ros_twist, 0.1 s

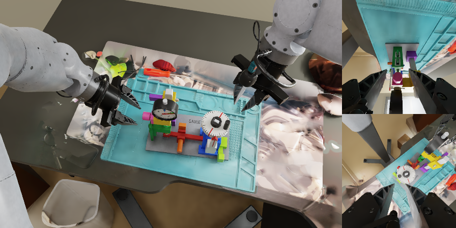R 427 -72 243, -25 25 -94, 69 72 1, 23. L 416 184 139, 2 -64 -77, 100 3 0, 49. Camera 83 40 790, 47 7 -88, 16 -99 0

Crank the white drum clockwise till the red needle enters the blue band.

right_twist: {linear: {x: 0.000, y: 0.000, z: 0.000}, angular: {x: 0.02, y: 0.01, z: -0.01}}
right_gripper: {position: 0.024}
left_twist: {linear: {x: 0.001, y: 0.012, z: 0.012}, angular: {x: 0.00, y: 0.00, z: 0.00}}
left_gripper: {position: 0.050}
